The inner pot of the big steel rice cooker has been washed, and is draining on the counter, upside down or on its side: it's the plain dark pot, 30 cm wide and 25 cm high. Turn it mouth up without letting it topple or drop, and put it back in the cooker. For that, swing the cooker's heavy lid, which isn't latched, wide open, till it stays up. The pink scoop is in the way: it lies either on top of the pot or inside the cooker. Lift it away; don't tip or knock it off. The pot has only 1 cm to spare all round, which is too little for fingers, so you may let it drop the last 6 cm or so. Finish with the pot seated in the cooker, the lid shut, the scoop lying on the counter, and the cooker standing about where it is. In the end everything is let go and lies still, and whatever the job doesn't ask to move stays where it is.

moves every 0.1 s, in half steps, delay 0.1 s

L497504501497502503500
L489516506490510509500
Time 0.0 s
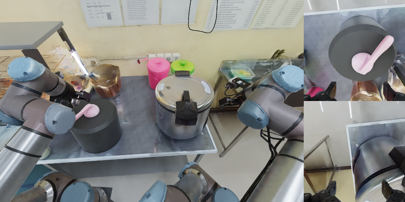C547 R593629355503589546400500507087 L407627368503589546400500505087

L478534510476520516500
L465550515463532521500
L453568519451542522500
L442580519443550521500
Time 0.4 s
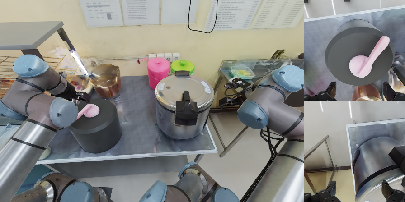C547 R593629355503589546400500507087 L405631369500592538401495513087

L434586517439554515500
L434584513440554509500
L440574509446548503500
L452556505459536500500
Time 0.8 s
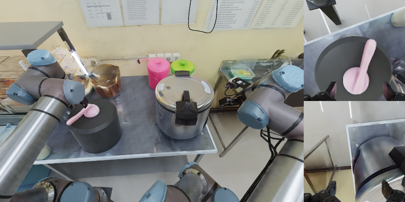C547 R593629355503589546400500507087 L398641371499599515407493535087

L468538504472524499500
L480522502484514497500
L488510502492506499500
L496504500
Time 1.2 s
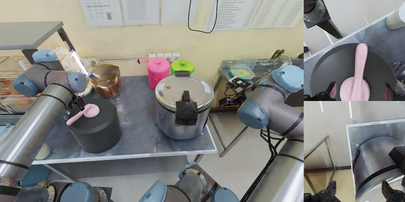C547 R593629355503589546400500507087 L393646372500600501412499547087

hold
hold
hold
hold
L498512499500502500467
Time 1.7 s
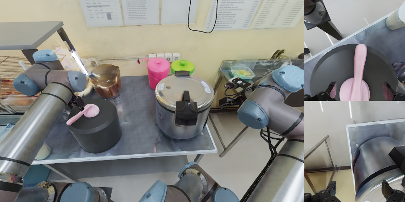C547 R593629355503589546400500507087 L393647372500600500412500547087

L498524499500504500467
L496536498500504500467
L496544498
L497540497500504500482
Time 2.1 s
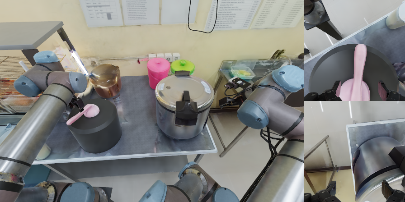C547 R593629355503589546400500507087 L392648372500600500412500548073

L497538497
L497536497
L497536497502504501500
L497536497
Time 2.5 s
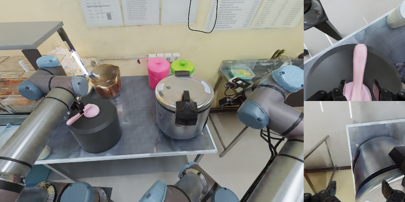C547 R593629355503589546400500507087 L392654372500600499413500549055

L499534497
L499530497500504500500
L499526497
L498518499500502500460
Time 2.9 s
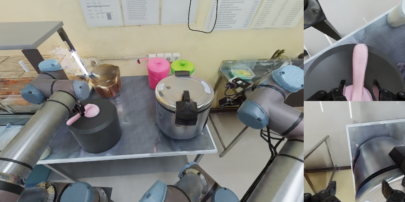C547 R593629355503589546400500507087 L392657371500600500414500550055

L498512499500502500460
L498508499500502500460
L500506500
L500504500500500500460
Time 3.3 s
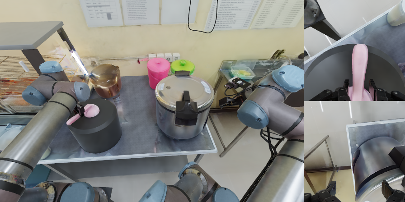C547 R593629355503589546400500507087 L392659371500600500414500551034

L500504500500500500473
L500502500500500500477
L501502498500500500477
L501502498500500500477
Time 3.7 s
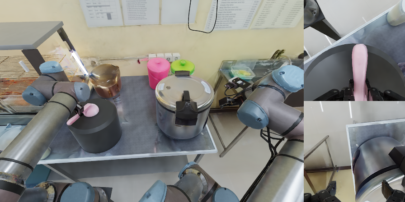C547 R593629355503589546400500507087 L392659371500600500414500552023

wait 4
L501490498
L501478498
L501466498
L500454500
L500460500
L500468500
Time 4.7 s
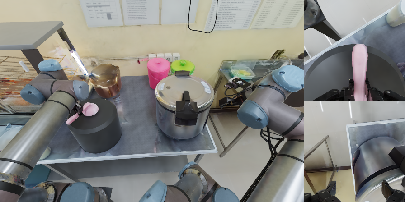C547 R593629355503589546400500507087 L392657371500600500414500552023

L500480500
L500488500
L500492500
L500494500
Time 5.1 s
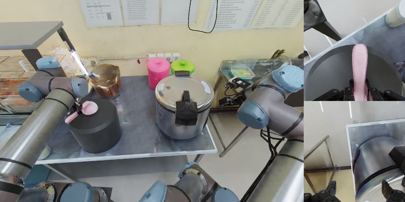C547 R593629355503589546400500507087 L392654371500600500414500552023

L500496500
hold
hold
hold
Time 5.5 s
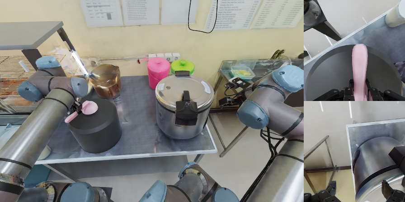C547 R593629355503589546400500507087 L391653371500600500414500552023

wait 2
L480500502500492500490
L423498508501474503490
L346498510500448504490
L266498502501424507490
L294500498500434504490
L261502480499424506490
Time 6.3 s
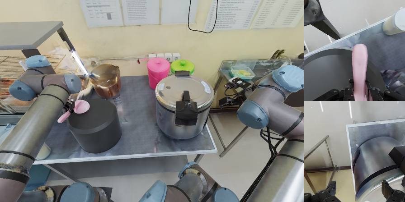C547 R593629355503589546400500507087 L376653372499600500407499536023

L262504461499426506490
L288504457500434504490
L344504463500452504490
L400504474501470503490
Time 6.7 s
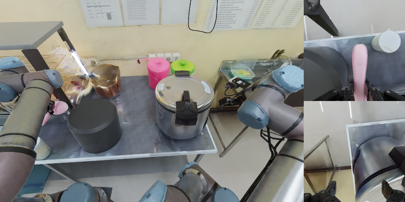C547 R593629355503589546400500507087 L349653369496600499400496507023

L445504485499484502490
L473502493500492500490
L488502497
L494502499
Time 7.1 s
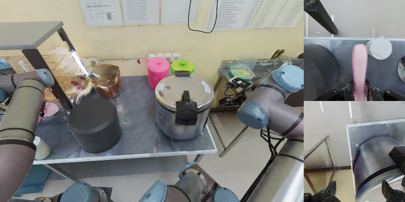C547 R593629355503589546400500507087 L340653366496600499400496497023

hold
hold
hold
hold
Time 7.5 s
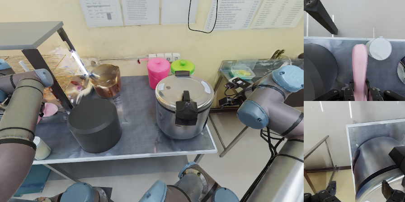C547 R593629355503589546400500507087 L339653366496600499400496496023

hold
L500514504
L496550514
L492604523
L490664528
L491716527
L496750514
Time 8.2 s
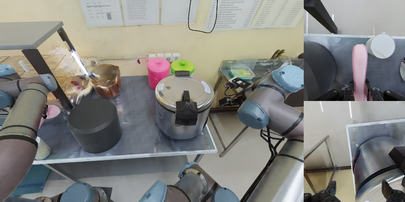C547 R593629355503589546400500507087 L339664369496600499400496496023

L499700506
L505702489
L510692476
L513678469
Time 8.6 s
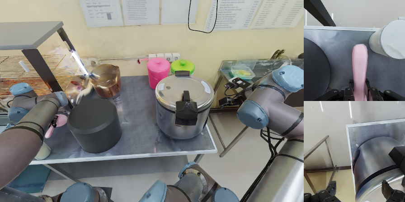C547 R593629355503589546400500507087 L338690370496600499400496496023

L513646469
L511600474
L507560483
L505532489
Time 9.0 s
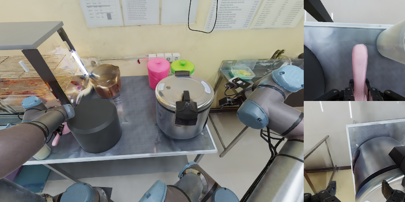C547 R593629355503589546400500507087 L339708367496600499400496496023

L502516494
L502508496
L502504496
hold
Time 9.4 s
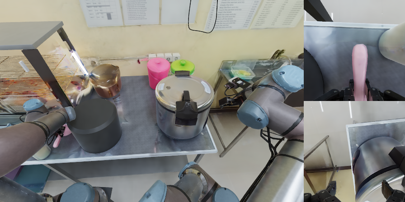C547 R593629355503589546400500507087 L340711366496600499400496496023

hold
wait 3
L499510502
L499522502
L499534502
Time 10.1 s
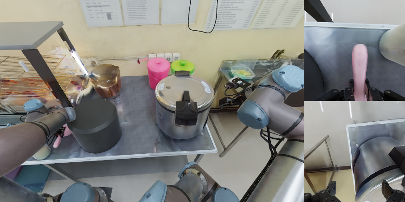C547 R593629355503589546400500507087 L340711366496600499400496496023

L500544500
L500548500
L500548500
L500540500
